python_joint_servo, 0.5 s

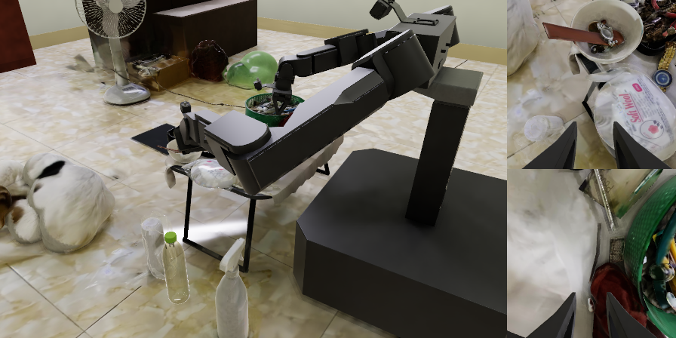R joints -65 36 83 -98 -71 -33 77, 463 -150 103, 12 5 -99, 48 -88 2, 27. L joints 53 -57 -66 89 70 -6 -42, 517 290 127, 53 -36 -77, -56 -83 0, 32. Camera -177 1059 675, 45 -73 -52, -85 -53 0
right.servo_j([-1.137, 0.631, 1.447, -1.702, -1.246, -0.574, 1.343])
right.gripper.move(0.027)
left.servo_j([0.924, -0.996, -1.148, 1.546, 1.221, -0.106, -0.733])
left.gripper.move(0.032)

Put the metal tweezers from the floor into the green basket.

right.servo_j([-1.112, 0.329, 1.578, -1.801, -1.232, -1.200, 1.331])
left.gripper.move(0.033)
